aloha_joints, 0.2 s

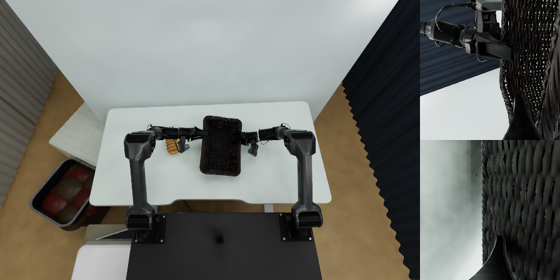R joints 1 149 -86 84 68 109, 421 -70 93, 8 93 -35, -19 36 91, 68. L joints -3 139 -80 -87 72 -111, 420 78 147, 7 -96 -29, 24 29 -93, 43. Camera -145 36 1144, 47 1 -88, -1 -100 -1
[-0.048, 2.430, -1.388, -1.517, 1.256, -1.940, 0.43, 0.012, 2.598, -1.493, 1.470, 1.194, 1.901, 0.68]

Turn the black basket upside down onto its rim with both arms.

[-0.035, 2.516, -1.409, -1.533, 1.236, -2.027, 0.45, -0.002, 2.647, -1.521, 1.499, 1.220, 1.991, 0.82]
